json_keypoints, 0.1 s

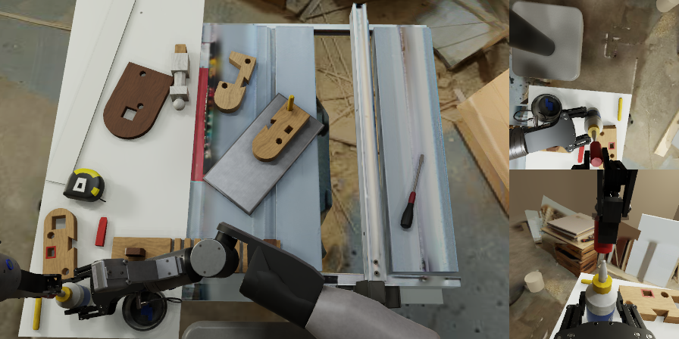R 237 339 55, -22 94 -26, 97 22 0, 42. L 235 343 166, 0 1 -100, -12 99 1, 18. Camera 172 32 909, 33 0 -95, 1 -100 0
{"right": {"points": [263.0, 226.1, 85.9, 206.8, 332.1, 54.7, 267.2, 346.0, 54.8]}, "left": {"points": [235.2, 341.7, 286.0, 233.1, 361.4, 166.1, 237.7, 323.6, 165.9]}}

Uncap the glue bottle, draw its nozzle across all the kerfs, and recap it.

{"right": {"points": [261.4, 226.9, 85.2, 225.2, 337.3, 53.8, 244.6, 341.9, 53.8]}, "left": {"points": [234.8, 341.0, 286.0, 234.0, 351.7, 166.0, 236.4, 331.9, 165.9]}}
